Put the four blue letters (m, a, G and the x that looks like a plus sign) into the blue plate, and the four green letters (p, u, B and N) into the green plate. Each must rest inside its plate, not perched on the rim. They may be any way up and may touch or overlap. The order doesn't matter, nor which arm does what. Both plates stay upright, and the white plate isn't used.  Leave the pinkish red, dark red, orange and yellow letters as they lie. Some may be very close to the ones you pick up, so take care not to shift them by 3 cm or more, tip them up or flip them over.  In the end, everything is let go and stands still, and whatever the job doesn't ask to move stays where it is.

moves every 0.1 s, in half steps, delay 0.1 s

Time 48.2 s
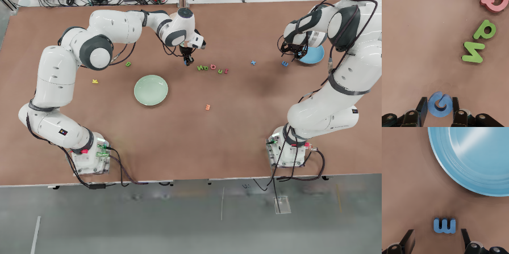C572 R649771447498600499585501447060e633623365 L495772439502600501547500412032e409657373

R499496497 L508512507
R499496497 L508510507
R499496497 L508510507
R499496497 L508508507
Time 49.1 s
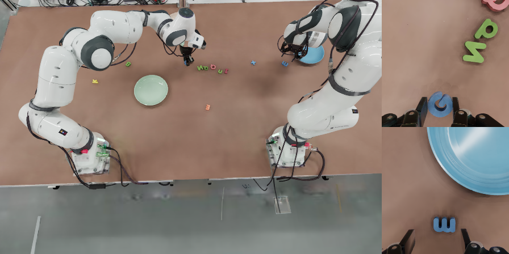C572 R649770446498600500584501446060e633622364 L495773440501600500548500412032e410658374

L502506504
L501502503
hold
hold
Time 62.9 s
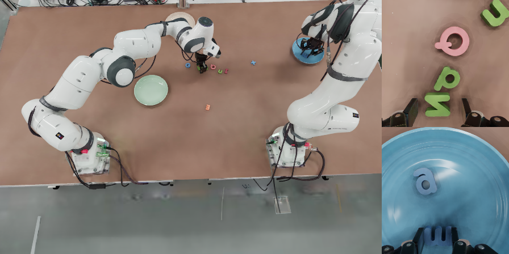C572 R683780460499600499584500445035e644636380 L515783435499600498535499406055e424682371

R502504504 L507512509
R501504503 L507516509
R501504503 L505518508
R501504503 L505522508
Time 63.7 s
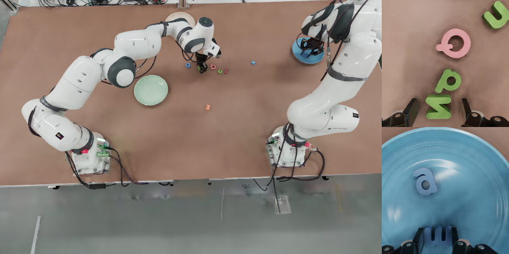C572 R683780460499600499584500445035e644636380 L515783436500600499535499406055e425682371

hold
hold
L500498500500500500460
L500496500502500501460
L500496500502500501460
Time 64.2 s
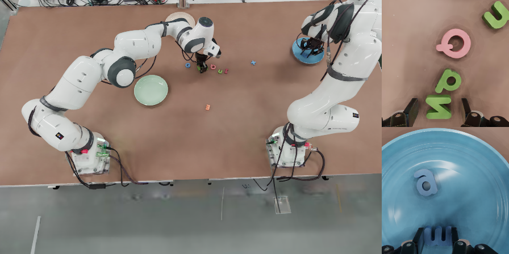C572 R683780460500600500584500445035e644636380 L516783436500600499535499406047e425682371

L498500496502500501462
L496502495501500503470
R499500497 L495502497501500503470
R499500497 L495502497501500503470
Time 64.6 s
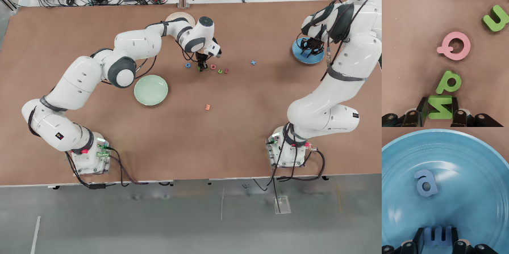C572 R683780460500600500584500445035e644636380 L516782436500600500534500406030e425682370

R499500495 L495502497
R499500495 L495502497
R498500496 L495502497
R499500495 L495502497
R499500495 L495502497
R499500495 L495502497
R499500495 L495502497
R499500495 L495502497
R499500495 L495502497
R499500495 L495502497
R499500495 L495502497
R499502495497500501514 L497494498
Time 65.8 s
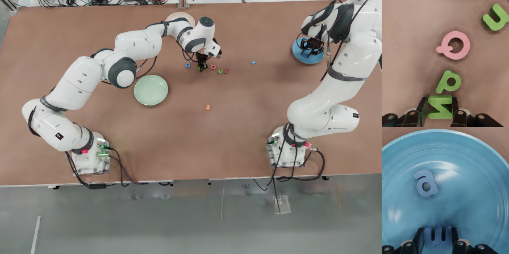C572 R683780460500600500584500445035e644636380 L516782436499600500534500406030e425682370

R499502495497500501514 L497488498
R499502495497500501514 L497456498
R499502497497500501509 L498422499
R500492500 L493392496
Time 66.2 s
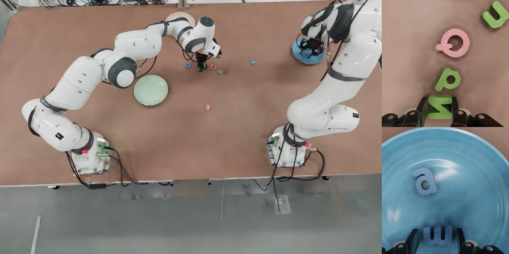C572 R683781460500600500584500445049e644636380 L515781436498600500534500406030e425681370

R501484503 L486372489
R501454503 L455394466499504497490
R501422503 L424424445498506496490
R491394499 L382460417496508495490
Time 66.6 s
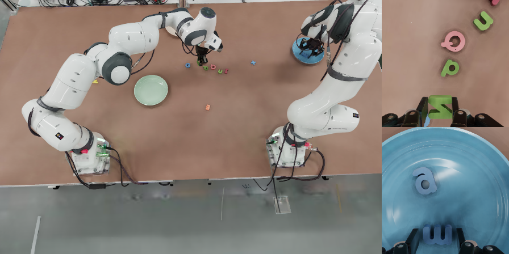C572 R683779460499600500584500445049e644635379 L513765436497600502532503405030e421668369

R483374497 L351482394494512494490
R450392486 L328490375494514494490
R419418475 L315488365496516495490
R374454461496502495500 L313486362497516493490
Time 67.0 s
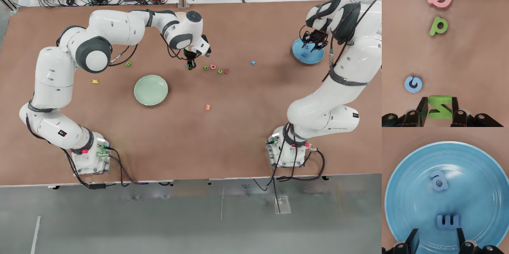C572 R677765462497600501584504445049e641629373 L493766424497600501526501403030e407647366

R341480453494502494500 L316486364500518493490
R323492452495502492500 L325500369500516493490
R317492455498500492500 L335514375500516493490
R319490456500500493500 L366522396500514493490
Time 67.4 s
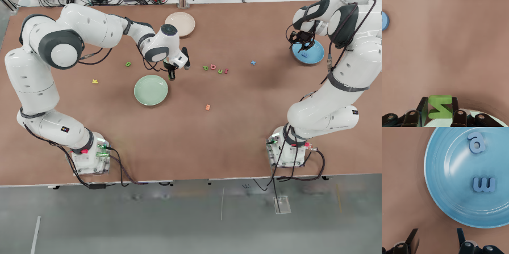C572 R655765457497600499583502445049e635625368 L470768409497600500518500402030e395631359

R322488458501502494500 L396526417501510491490
R327494459501502494500 L440514445501506491490
R330504461501502494500 L472502469502504492490
R344520464501502494500 L496490488502502492490
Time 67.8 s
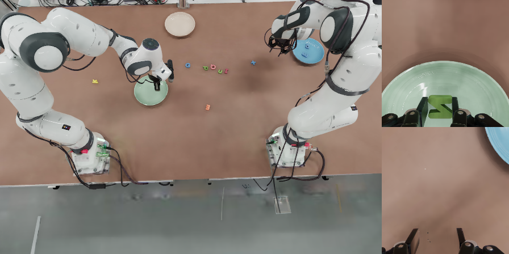C572 R622768451497600498583501445049e626623365 L452774396497600498513499401030e389624352

R360532469503502495500 L508482498505502491490
R399534481504502493500 L512480503505502491490
R433536490502502492500 L510480503505502491490
R469526500501502494500 L508480502504502493490
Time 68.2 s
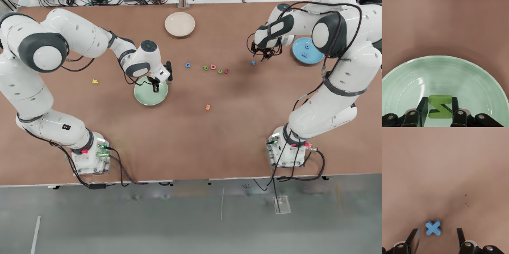C572 R602772446497600499583502445049e620624365 L452775396497600499513499401030e389624352

R491516507501502494500 L508480502504502493490
R502506513501502494500 L508480502504502493490
R503498514501502494500 L508482502504502493490
R502496515503502495500 L508482502504502493490
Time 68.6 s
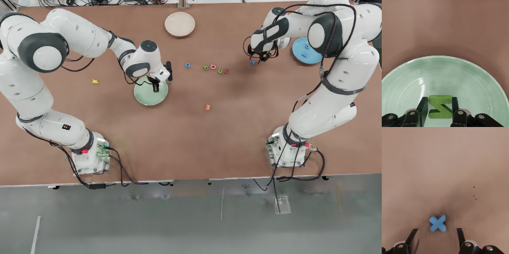C572 R600775445497600498583501445049e618625366 L452774396497600499513499401030e389624352

R502496515503500495500 L509482501504502493490
R502496515503500495500 L509482501504502493490
R502496513501500494500 L509482501504502493490
R502496513501500494500 L508482502504502493490
R502496513501500494500 L508482502504502493490
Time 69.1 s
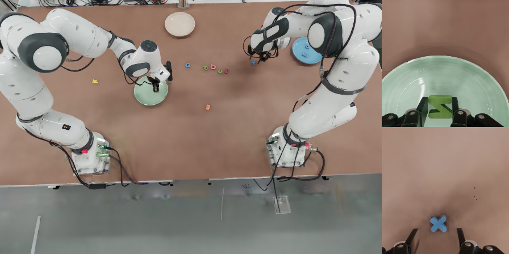C572 R600774445497600498583502445049e618625366 L452774396498600499513499401030e389624351

R502496513501500494500 L506482501503502495490
R502496513501502494500 L504484500
R503496511 L505486499
R502498508 L505488499
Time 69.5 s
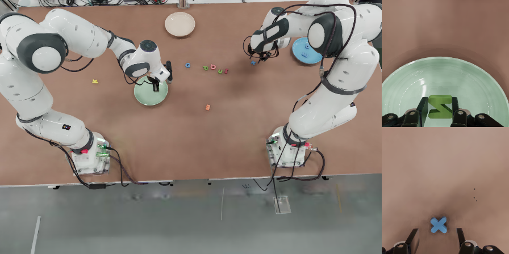C572 R600774446498600499583501445049e618625366 L452774396498600500513500401030e388624351

R501500505 L505488499
R501500505 L504488500
R501500505 L504488500
R501500505 L504488500
R501500505 L504488500
R502500504 L504488500
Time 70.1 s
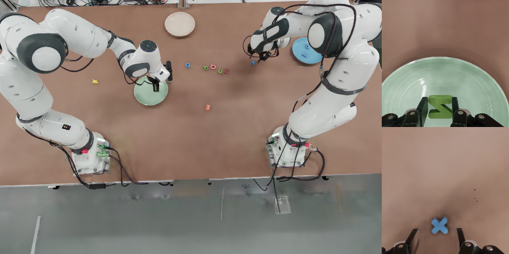C572 R600774446499600500583501444049e618625366 L452773396498600500512500401030e388623351

L503490499
L503492499
L501496498
L502498497
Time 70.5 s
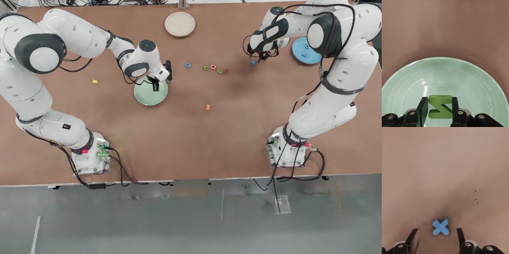C572 R600774447499600500583500444049e618625366 L452772396499600501512501401030e388623350

L504500498
L504500498
L504500498
L504500498
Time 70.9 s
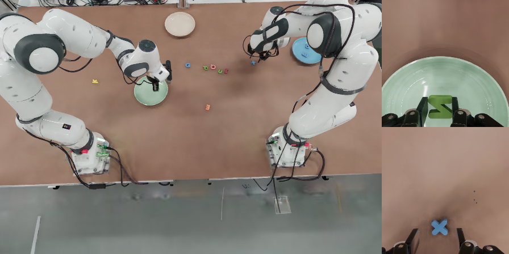C572 R601774447500600499583500444049e618625366 L452772396499600501512501401030e388623350

L504500498
R500506500500498500500 L505506499
R500510500500496500500 L504512500
R500510500 L504512500
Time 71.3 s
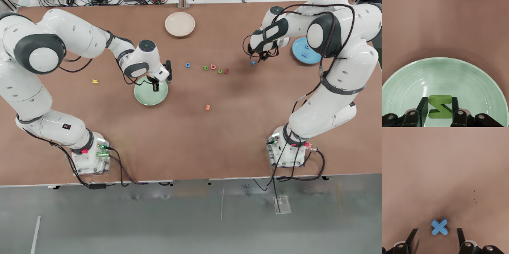C572 R601774447500600499583499444049e618625366 L452772396500600501512501401030e388623350

R501512503502494501500 L504518500
R501516503502492501500 L506522501
R500516504502492501500 L506526501
R500518504503492502500 L507530504
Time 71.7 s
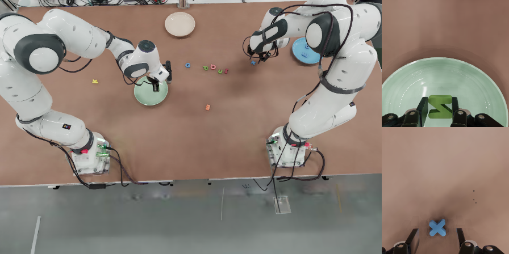C572 R601776446501600498584498445049e617626368 L452773395500600501512501401030e388623350

R499520506503494502500 L507536504
R499518506503494502500 L506536506
R498518508503496502500 L506538506
R498518508503496502500 L506538506
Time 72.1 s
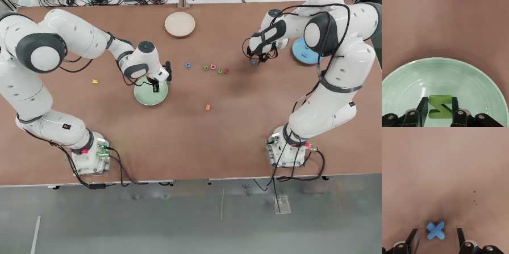C572 R601778446501600497584498446049e617627369 L452774395501600500512500401030e388623351

R498518508505496503500 L508536507
R496516507505496503500 L510534506
R496514507503496502500 L510530506
R497512505502496504500 L510528506
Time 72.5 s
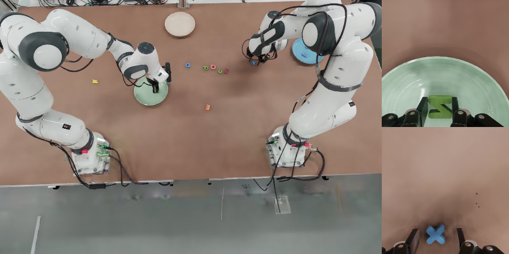C572 R601781446501600498584498446049e616628370 L452777395501600499512499401030e388624353

R496510507502496504500 L512526507
R496510507504496505500 L511526509
R496512507504496505500 L511526509
R495512504504496505500 L511526509
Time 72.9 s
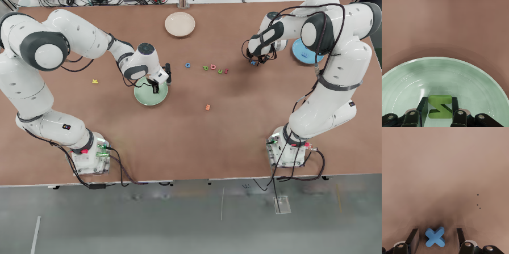C572 R601782446501600498584498446049e616629371 L452777395501600499511499401030e388625353

R500500500500500500500 L500500500500500500490
hold
hold
hold
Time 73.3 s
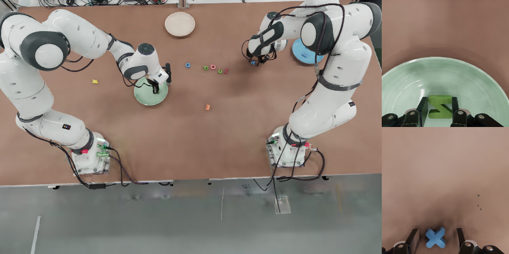C572 R601782446501600498584498446049e616629372 L452778395502600499511499401030e388625353

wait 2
R500494500
R500488500
R500490500501500503460
R498490499502500504460
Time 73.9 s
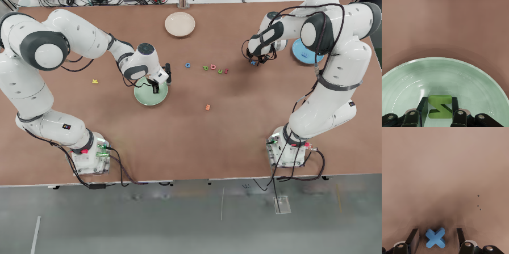C572 R602782446501600498584497446049e616629371 L452778395502600499511499401030e388625353

R499494497502500504460
R500492493502500504469
R501494491502500504476
R501494491502500504476
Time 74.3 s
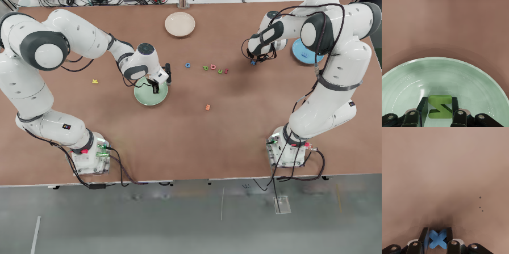C572 R601781447501600498584498446023e616629371 L452778395502600499511499401030e388625353

R501494491502500504476
R501494491
R501494491
R501494491
R501494491
R501494491
R500494493
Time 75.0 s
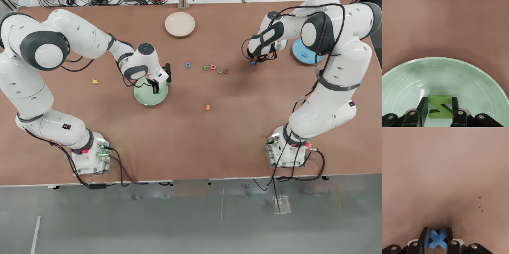C572 R602781447501600500584499446023e616629371 L452778395502600499511499401030e388625353

R497494493
R496494500
R493494503
R493494503
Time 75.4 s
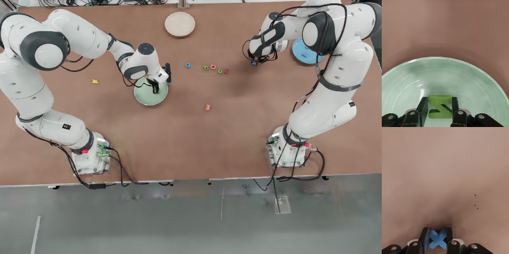C572 R602781446500600499584499446023e617628371 L452778395501600499511499401030e388625353

R493494503
R493494503
R492494505
R492494505
R495496504
R495496504
R496498502
R496498502
R496498502
R496498502
R496496502
R498496503
R498498503
R498498503
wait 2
R499492502 L500506500
R499484502 L500512500
R499452502 L500516500
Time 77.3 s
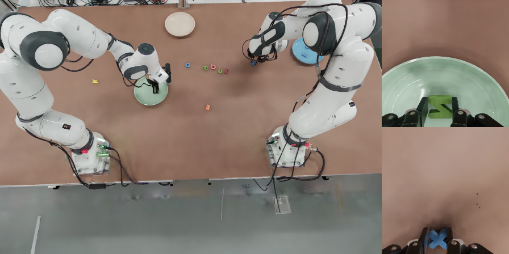C572 R601780446500600500584500446023e617627369 L452778395501600500511500401030e388625353

R500424500 L500522500
R511400497497498501490 L502522501500498500515
R523384497497496501490 L503520499500498500514
R560406501497486498490 L507520500499498497515
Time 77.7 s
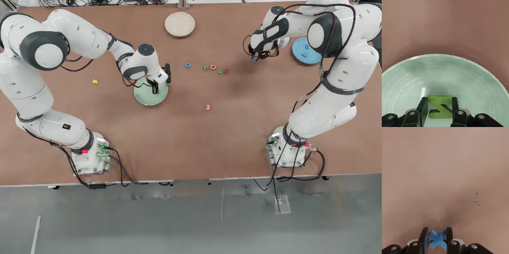C572 R601769448498600500585501447023e620624364 L451778395500600501511501401035e388625353

R592434506497480498490 L508518498499500497509
R636470514498470496490 L510512499
R665496520498462496490 L510504499
R684510527498458496490 L510474499
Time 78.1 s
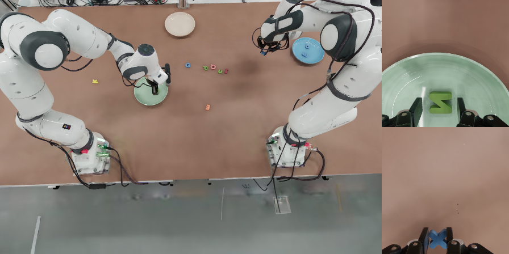C572 R613760450498600501590502457023e625620358 L450778395500600501511501401045e388625353

R690512530497456498490 L510444499
R687514535497454498490 L517416503
R683516545495454497490 L520398510
R681520553495452497490 L546416528500504496500
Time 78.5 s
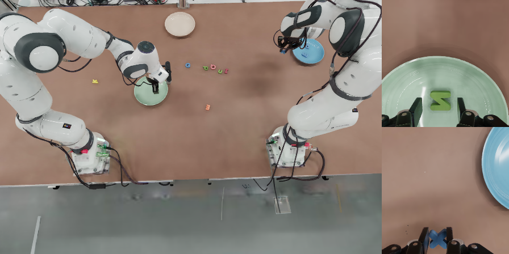C572 R646759452499600502598502483023e633620360 L452770395500600501512501401045e387622349

R682524558495452497490 L575440543500508496500
R683538561495454497490 L617474561496512491500
R684550559494454499490 L651502575492514490500
R665564555494460499490 L678522588490516489500
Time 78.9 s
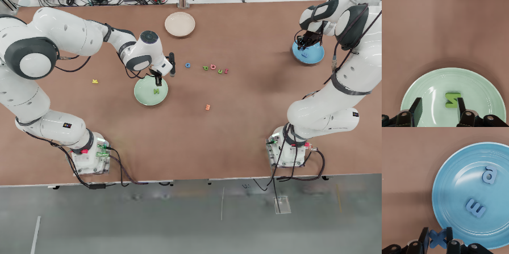C572 R673760457499600502600500508023e641624366 L462759403502600505508505400045e388622348

R646574553494464499490 L693540598490518489500
R603570546494474499490 L697552602490516489500
R564560541493482500490 L697556607491516492500
R529542534495490501490 L694564608491518492500
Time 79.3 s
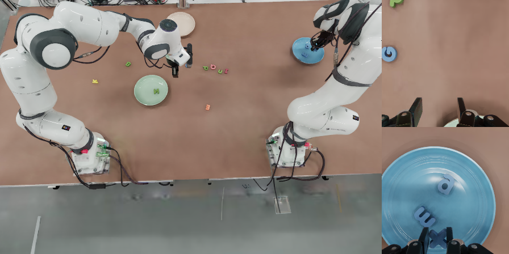C572 R693768461500600501597499523023e648631373 L487759416507600503501503400045e397634361

R510528527495494501490 L692570608493518491500
R504516521 L677584602495516492500
R502512515 L663596594494516494500
R504512512 L627594572496512495500
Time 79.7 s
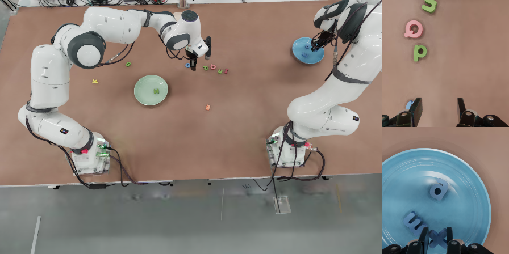C572 R693770463500600501597500525023e650634376 L509763428511599501495502400045e408652370

R504514512 L599588557498510496500
R505514510 L563570538498508499500
R505514510 L538552523498506499500
R505514510 L522536513500506500500
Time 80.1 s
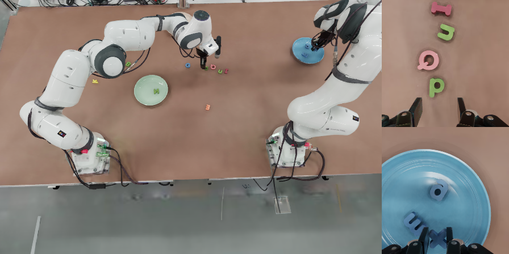C572 R693769463500600501597500525023e650634376 L522771435513599499493500400045e419671373

R505514510 L515528507500506500500
R505514510 L509526501499506502500
R505514510 L508528498499506502500
R505514510 L510530495499506502500
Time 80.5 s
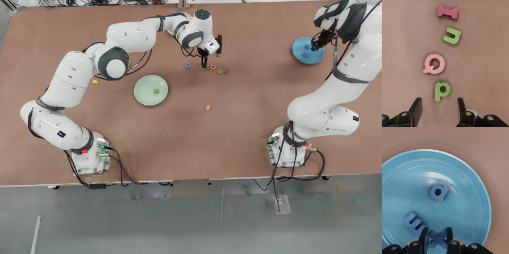C572 R693770463499600500597501525023e650634376 L522771437513599499493500400045e420674373

R505512508 L510532495499508502500
R504508505 L510534495499508502500
R502504501 L510534495499506502500
L510536495500506500500
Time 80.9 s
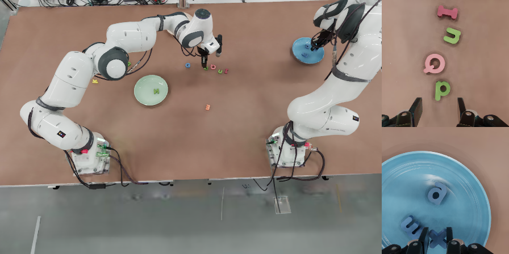C572 R694771464499600499597501525023e650636378 L522770437513599499493500400045e420674373

L510536495500506500500
L510536495500506500500
L510536495500506500500
L510536495500506500500
L510536495500506500500
L509532496
L512522500
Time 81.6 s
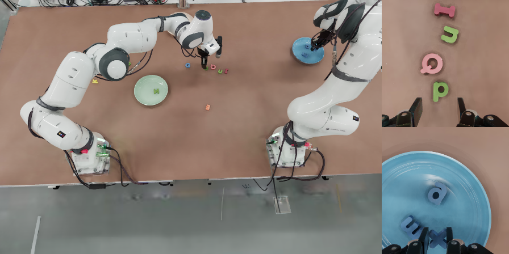C572 R694771464499600499597501525023e650636378 L522773436512599499491500400045e421675373

L510510503
L506500506
L504496505
L504496505
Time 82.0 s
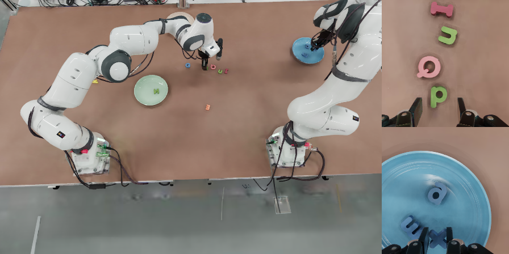C572 R694771464499600499597501525023e650636378 L523775436512599499490500400045e422677372

L502498504
L502498504
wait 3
R502506501 L503502502
R503512502 L503506502
R503512502 L503506499
R505514503 L504512500
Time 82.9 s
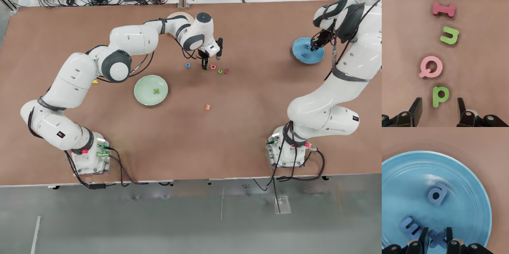C572 R694772464499600499597501526023e651636378 L523775436512599499490500400045e422678372

R504516505 L505514499
R506516506 L504516500
R506518506 L504518500
R505518508 L506518501
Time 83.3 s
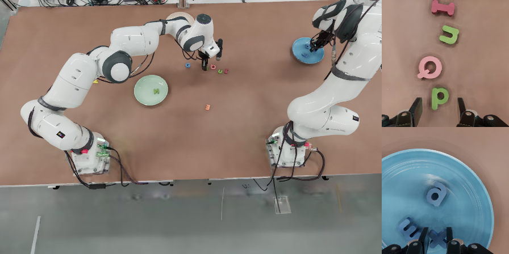C572 R694774464499600498597501526023e651638380 L523777436512599499490500400045e422679372

R505516508 L506516501
R505516508 L506516501
R505516508 L506516501
R505512508 L506512501
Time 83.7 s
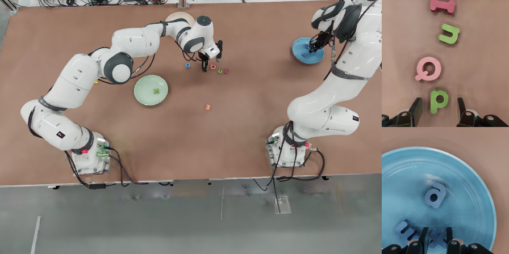C572 R694777464499600497597502526023e651639381 L524780436512599499490500400045e423681372

R503512507 L506510501
R503510507 L506510501
R503510507 L503508502
R503510507 L503510502
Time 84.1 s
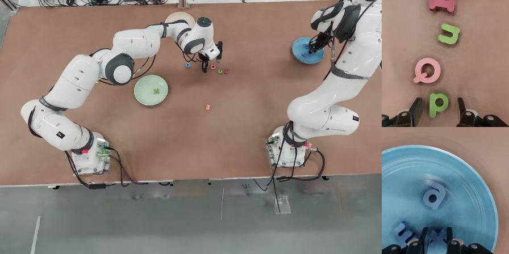C572 R694778464499600497597502526023e652640381 L524781436512599499490500400045e423682372

R502508508 L503510502
R502508508 L503510502
R502506508 L503510502
R502506508 L503512502
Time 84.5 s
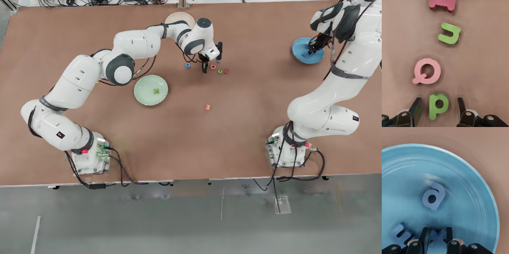C572 R694779464499600497597501526023e652640382 L524782436512599499490500400045e423683372

R502504508 L502514501
R500500500500500500490 L500500500
hold
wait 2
L500500500500500500460
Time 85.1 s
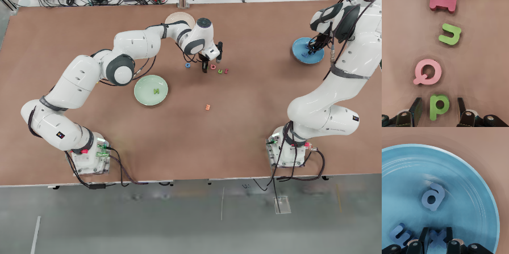C572 R694779464499600497597501526023e652641382 L524782436512599499490500400045e424683372

L500498500500500500460
L500498500500500500460
L496496495499500502472
L496496495499500502477
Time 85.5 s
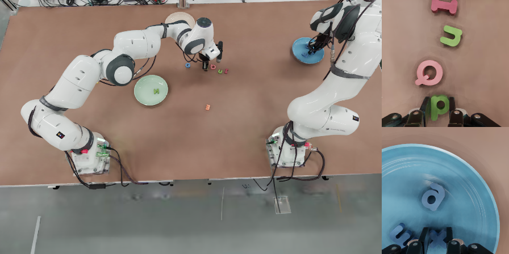C572 R694779464499600497597501526023e652641382 L525782437513599499490501400023e424683372

L496496495499500502477
L496496495499500502477
L496496495
L496496495
L496496495
L495496497
L495496497
L495496497
L495496497
L495496497
L495496497
L495496497
L497496498
L497496498
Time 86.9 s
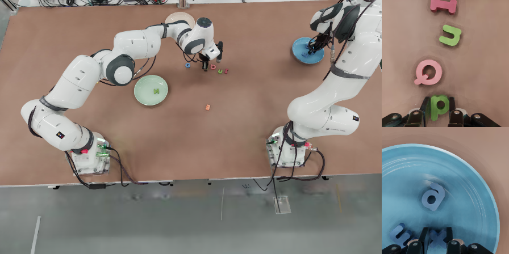C572 R694779464499600497597501526023e652641382 L525782436512599499490500400023e424683372

hold
hold
hold
hold
R500504500500500500514 L499494497
